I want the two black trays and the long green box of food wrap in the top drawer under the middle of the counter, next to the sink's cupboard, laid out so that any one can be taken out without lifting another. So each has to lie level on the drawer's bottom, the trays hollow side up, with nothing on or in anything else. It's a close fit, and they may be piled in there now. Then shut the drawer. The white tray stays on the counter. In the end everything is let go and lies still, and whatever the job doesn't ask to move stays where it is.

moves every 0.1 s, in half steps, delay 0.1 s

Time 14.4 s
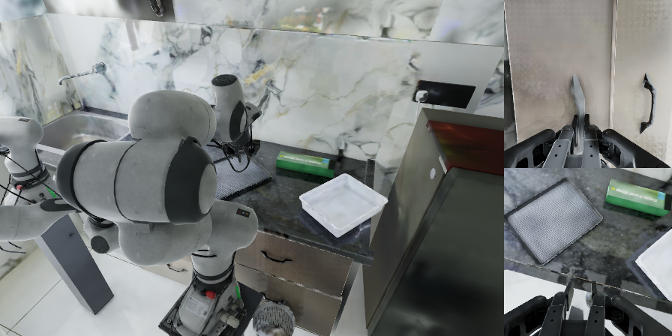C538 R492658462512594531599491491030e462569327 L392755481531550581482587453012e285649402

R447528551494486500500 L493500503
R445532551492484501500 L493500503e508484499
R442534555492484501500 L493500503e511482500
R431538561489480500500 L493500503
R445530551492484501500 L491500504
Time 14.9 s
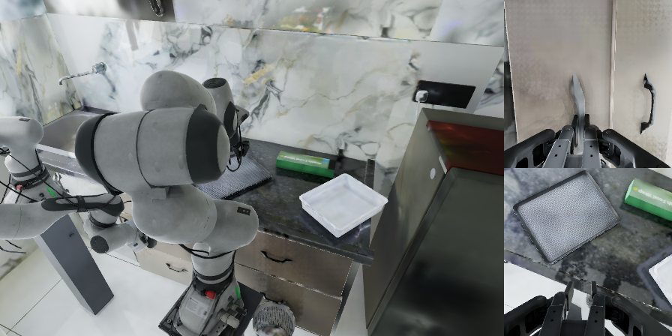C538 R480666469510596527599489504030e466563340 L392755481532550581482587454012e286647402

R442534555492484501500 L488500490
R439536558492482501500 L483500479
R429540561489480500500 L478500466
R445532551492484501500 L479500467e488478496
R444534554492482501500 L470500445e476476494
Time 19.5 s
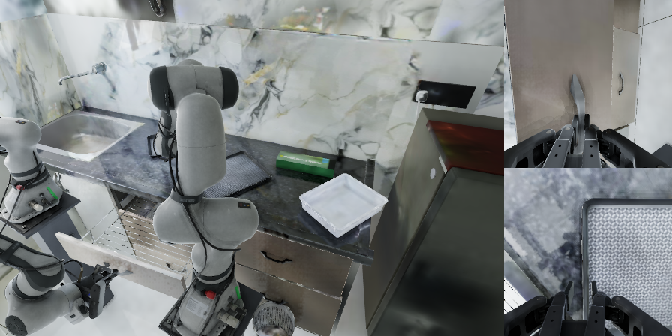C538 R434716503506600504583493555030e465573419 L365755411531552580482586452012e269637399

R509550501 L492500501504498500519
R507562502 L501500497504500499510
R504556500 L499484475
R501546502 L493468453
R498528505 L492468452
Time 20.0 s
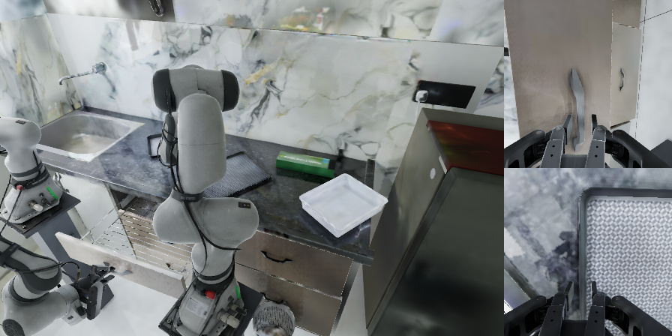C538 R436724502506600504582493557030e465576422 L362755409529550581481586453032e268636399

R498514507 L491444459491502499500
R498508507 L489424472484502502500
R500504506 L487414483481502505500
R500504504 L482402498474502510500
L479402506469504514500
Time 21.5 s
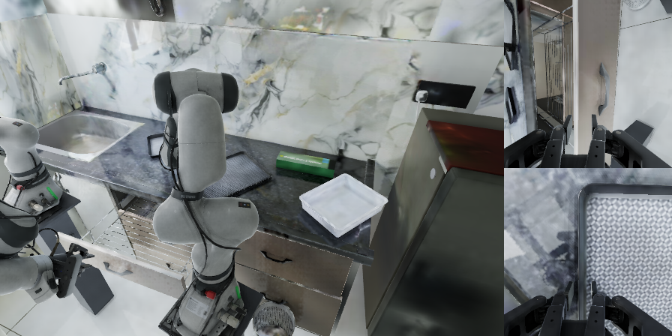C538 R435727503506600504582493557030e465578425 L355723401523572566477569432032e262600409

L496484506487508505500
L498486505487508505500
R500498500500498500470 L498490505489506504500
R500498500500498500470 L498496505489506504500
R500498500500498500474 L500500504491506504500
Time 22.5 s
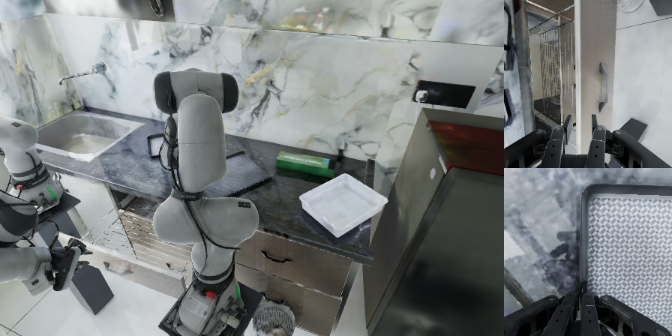C538 R435727503506600504582492557005e464578425 L355720402523576561474565429032e260596412

R499500498
R499500498
R499500498
R499500498
R501500497
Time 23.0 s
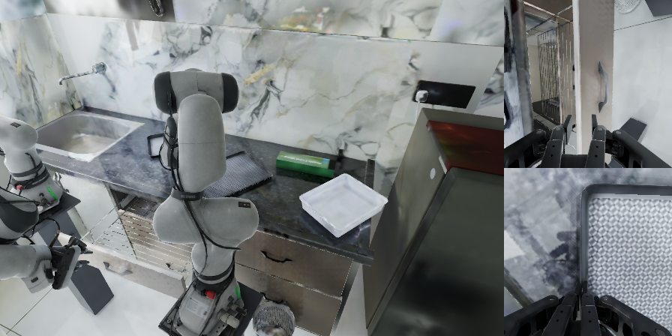C538 R435727503506600504582493557005e465578425 L354720402523577560472564429032e259595412

hold
hold
hold
R499500496
hold
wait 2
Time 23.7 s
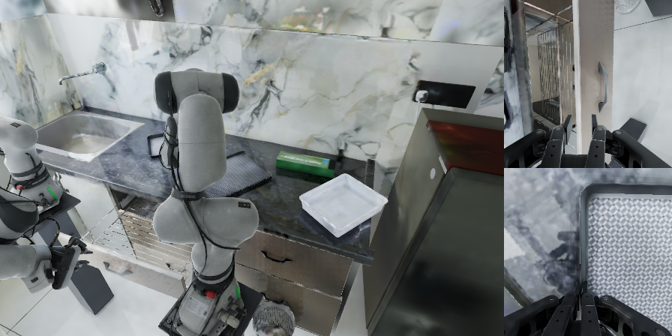C538 R436727503506600504582493557005e465578425 L354720402523577560472564429032e259594413

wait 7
R500492500 L500494528496494500500
R500482500 L498488556493490498500
R500474500 L494482584489486500500
R502474499 L488484575487488501500
R504454499 L477480580485486501500
R504436499501498502494 L471480582484486502500
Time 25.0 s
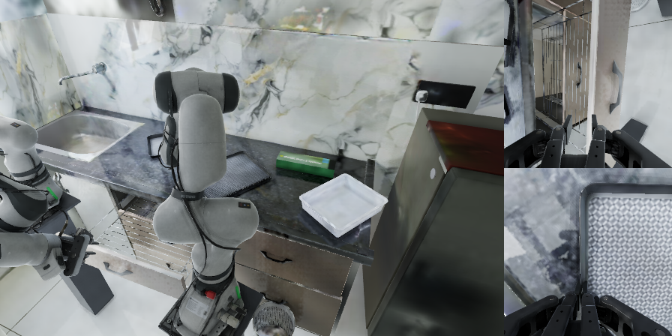C538 R435726503505600503582494557005e465578424 L357718413519578559478563425032e260590415

R506418498 L469478591482486503500
R506424500 L468484574484490502500
R508420499503500501494 L467484577484490502500e491440555
R507418497 L466484579484490502500
R509412495501500504495 L468484589482488503500
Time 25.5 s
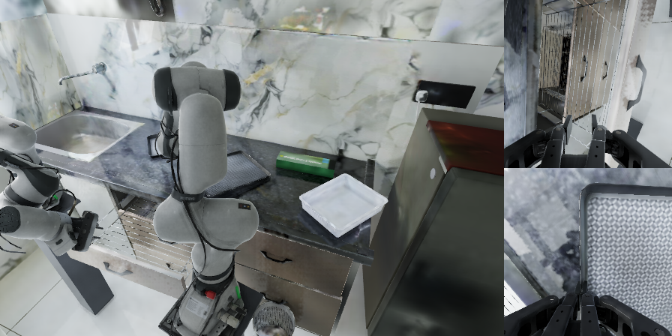C538 R434716503503600501582497558004e467574419 L356714427515582555485557419032e260582422

R511424496 L470490572484490504500
R511418496500502504496 L468492574484490504500
R510412494497502510496 L469492576482490505500
R508404493494502513496 L469490587482488503500
R509418496495502510496 L471494569484492504500
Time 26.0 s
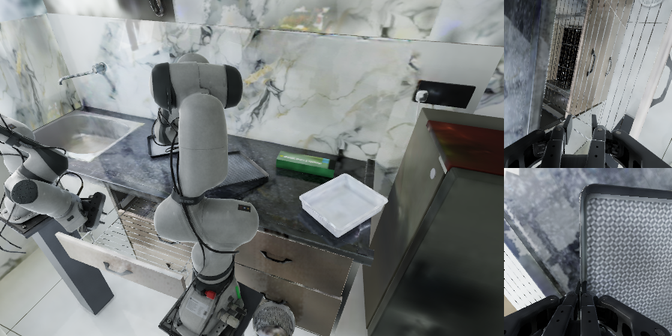C538 R433704502497600497581504558004e468569413 L355710443511586550493551414032e260575430

R508412499494502513496 L468498572484492504500
R506406500491502516496 L468500574486492503500
R504396499487502522496 L471498586485490501500e495468549
R507412502491502516496 L473500568487494501500
R508410503491504516496 L473502570487494501500
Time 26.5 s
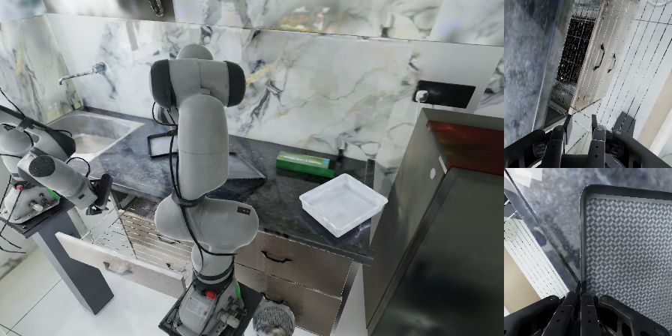C538 R432692501486598489580518557003e470566408 L353708456507589545499545411032e261570437

R507408502489504517496 L472502573487492501500
R504398500486504520496 L475502585485490501500
R508414503491504516496 L476504567487494501500
R510414503491504516496 L477506569487492501500
R506412500489504517496 L475506569487492501500
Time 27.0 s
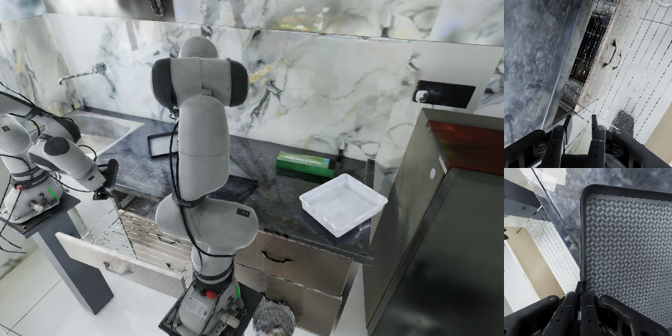C538 R431678500473594479576534555003e472565406 L351706471504592540505539408032e261567442

R506404498486504520496 L475504580487490501500
R509420501491506516496 L478504564489494500500
R509418501491506516496 L476506567487494501500
R508418499489506517496 L478504571487492501500
R507408495486506518496 L478504581487490501500
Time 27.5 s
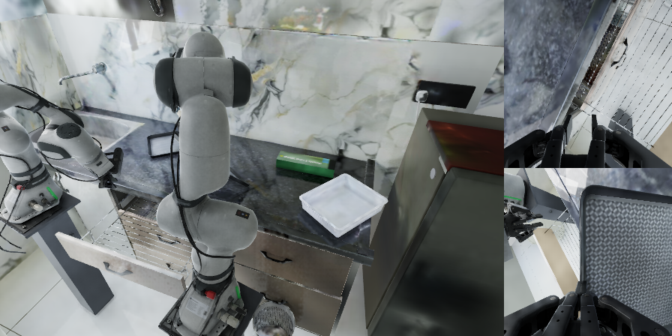C538 R429663497459586470569551551003e474565406 L349705487501594534511533406032e264564447

R511424500488506513496 L480506565489492500500
R508432493491502510496 L482506569489492500500
R504440481493500509496 L483506573487492501500
R497440469491498510496 L484504586487490501500
R501450476494500507496 L483508568487492501500
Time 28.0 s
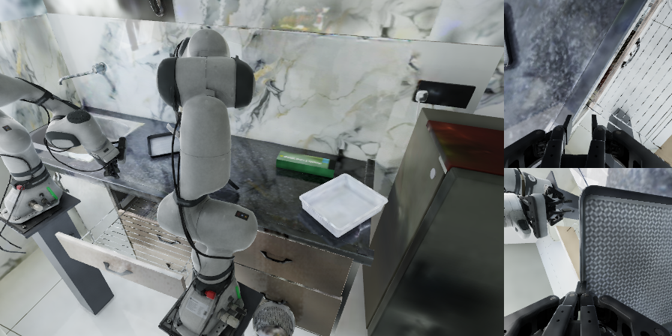C538 R426652493450577461560564548003e475565406 L348703501499596528518528406032e267562451

R498460460496496501496 L489508571487492501500
R496470444501492497496 L494508573487492501500
R489474427502486495496 L500506584487490501500
R495482436503492492496 L502506566487494501500
R494486427503492492496 L512508566487494501500
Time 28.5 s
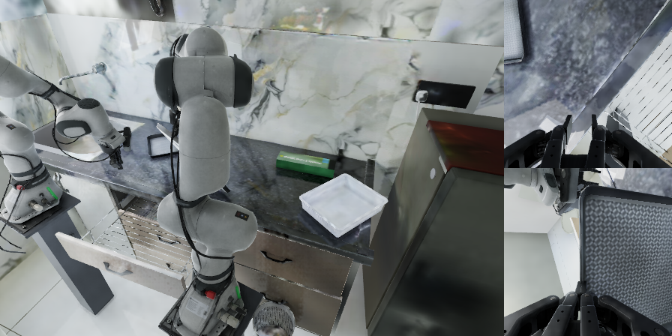C538 R421647483450573453552568552003e474563403 L346703517497597522526522406032e274560458

R493488421503490492496 L521508567488496502500
R490488412503488492496 L530506578490494502500
R496490429505492492496 L526508561490496502500
R493490426505492492496 L533510558490498502500
R490490423507492491496 L540512555490500502500
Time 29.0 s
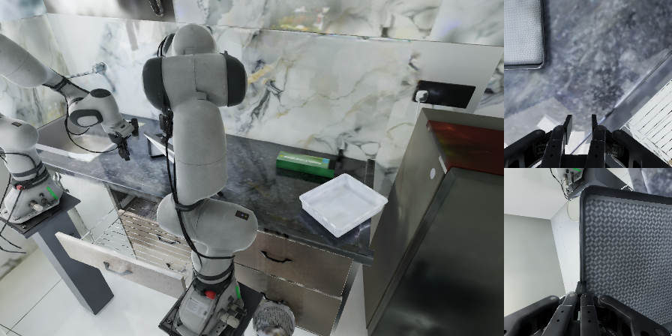C538 R416646470456573447545569557003e470561395 L350702531497598518530519406032e281558469

R484490414505490492496 L550510562493500503500
R492492435505494492496 L541512544493498503500
R491494431507494491496 L548512542493496503500
R488494430507494491496 L554512541493496503500
R482494419507492491496 L564510550493496503500
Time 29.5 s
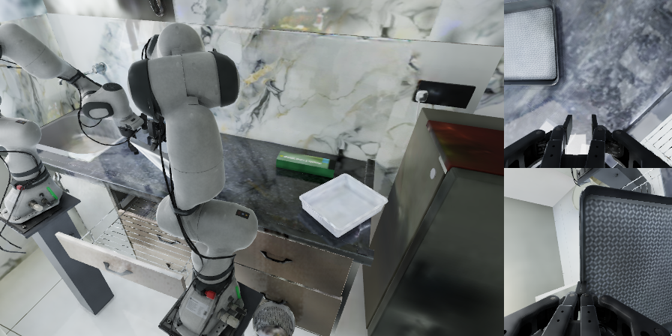C538 R410645457461572443539569561003e467559387 L358701543497598518529518406032e285559485

R489494438507496491496 L552510536493496503500
R486494435508494493496 L556514539493496503500
R483494434508494493496 L555514543493496503500
R478494425508492493496 L561514554495496504500
R487496443508496493496 L550514541495496504500
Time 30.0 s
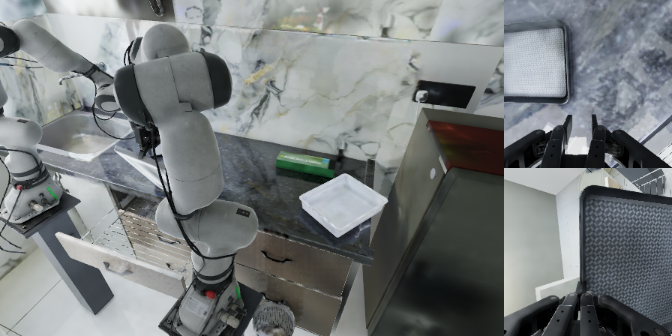C538 R403644444467572439532569565003e463557380 L368700554498599516530516406032e286562502

R485498439508494493496 L554518541495496504500
R485498437508492493496 L559518542495496504500
R477498428508490493496 L567518551495496504500
R486498446508494493496 L554518539496496506500
R491524459510498494496 L549538539498498505500
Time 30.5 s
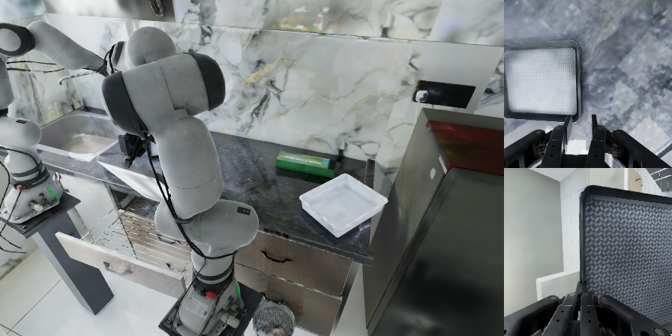C538 R396644430474572436525569568003e461557374 L377700564498599514531514406032e288567516

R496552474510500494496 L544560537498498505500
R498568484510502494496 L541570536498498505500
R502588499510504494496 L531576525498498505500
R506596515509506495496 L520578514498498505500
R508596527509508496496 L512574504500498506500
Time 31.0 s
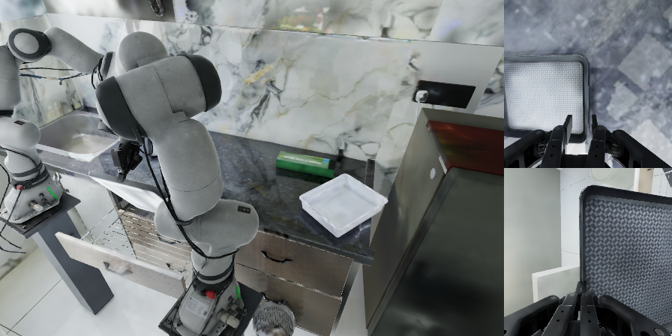C538 R394655424478573435523568570003e460557373 L382708572498599512532512406032e292575527

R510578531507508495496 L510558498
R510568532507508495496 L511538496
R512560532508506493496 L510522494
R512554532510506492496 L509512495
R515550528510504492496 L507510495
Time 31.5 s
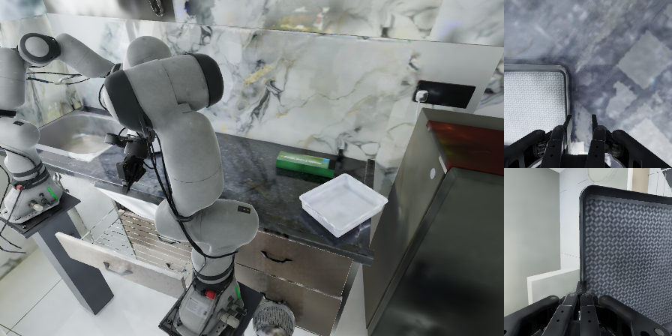C538 R393666425476572435523570568003e461558379 L383714572497599511532512406032e295579531

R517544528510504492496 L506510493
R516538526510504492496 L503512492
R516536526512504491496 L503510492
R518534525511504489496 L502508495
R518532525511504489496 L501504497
